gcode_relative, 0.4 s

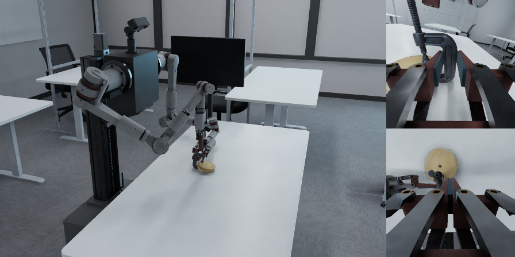R 393 -43 136, 1 -1 -100, 0 -100 1, 0. L 354 -9 61, -2 -99 -11, -98 0 19, 21. Camera 954 -1671 865, -33 88 -34, 94 35 0

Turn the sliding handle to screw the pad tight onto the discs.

T1 G91 G1 X-10.9 Y20.3 Z3.2
T2 G91 G1 X0.1 Y0.5 Z-0.2 A0.0 B0.0 C0.0 S0.0
